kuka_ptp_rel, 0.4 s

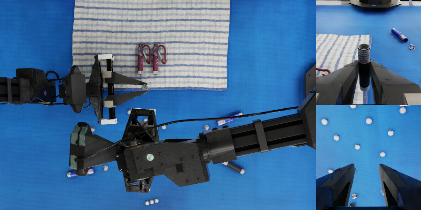R joints 13 28 -18 -1 79 17, -104 13 121, 1 1 -100, 100 -9 1, 27. L joints 2 32 51 0 -82 0, 15 13 65, 3 -100 -2, -100 -3 0, 10. Camera -20 -14 860, 0 -1 -100, -2 -100 1

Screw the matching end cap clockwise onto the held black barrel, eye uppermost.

R: PTP_REL {A1 4.28, A2 5.40, A3 -7.52, A4 -1.46, A5 0.46, A6 5.17}
R: GRIP(27.9)
L: PTP_REL {A1 5.20, A2 -0.35, A3 0.63, A4 0.53, A5 -0.25, A6 -0.09}
L: GRIP(0.0)
